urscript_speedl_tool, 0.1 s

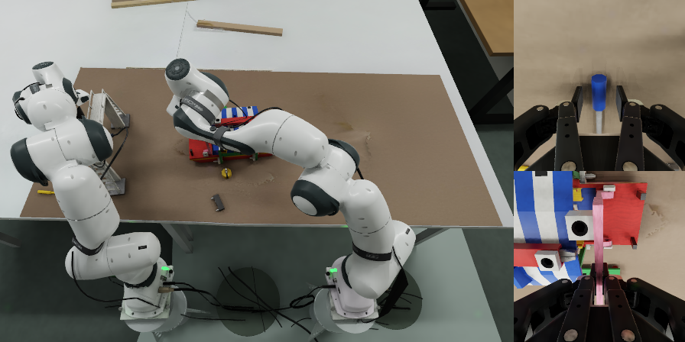R -186 932 701, 3 96 26, -99 6 -10, 9. L -695 1104 714, 3 97 -23, 99 0 15, 40. Camera 1126, 2 89 46, 100 -2 0

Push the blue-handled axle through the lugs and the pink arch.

speedl(in_tool([0.000, 0.000, 0.000, 0.00, 0.00, 0.00]), a=5) # right
rq_move(254) # right
speedl(in_tool([0.001, -0.002, 0.008, 0.00, 0.00, 0.00]), a=5) # left
rq_move(138) # left
